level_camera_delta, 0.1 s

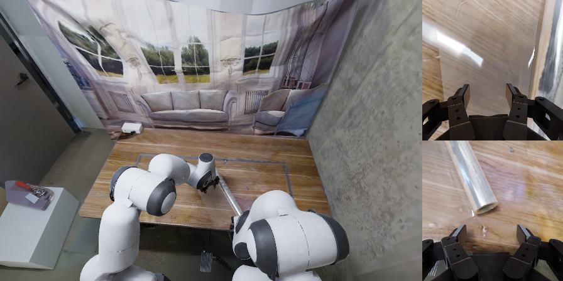R 194 1100 363, 18 80 58, 97 -24 3, 72. L 9 1116 574, 6 100 -1, 88 -5 47, 50. Camera 1145, 1 75 66, 100 -2 0

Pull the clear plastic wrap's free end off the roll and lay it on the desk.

R500500500500500500499 L495509498504502502501
